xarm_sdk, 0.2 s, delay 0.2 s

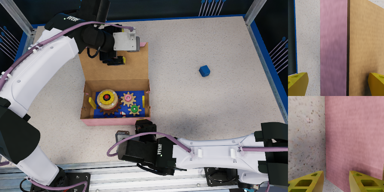R 169 16 56, 68 22 -70, 72 -1 69, 29. L 419 66 203, 42 -42 -80, -88 2 -47, 69. Camera -1 6 696, 42 -1 -91, -5 -100 -1
right.set_servo_cartesian([169.2, 15.5, 56.2, 135.4, -9.5, 98.5])
right.set_gripper_position(265)
left.set_servo_cartesian([419.1, 66.4, 203.3, -149.8, -21.3, -103.4])
left.set_gripper_position(633)

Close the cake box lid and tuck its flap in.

right.set_servo_cartesian([169.2, 15.3, 56.1, 135.4, -9.5, 98.5])
right.set_gripper_position(273)
left.set_servo_cartesian([354.0, 68.1, 210.2, -149.6, -21.5, -103.5])
left.set_gripper_position(636)
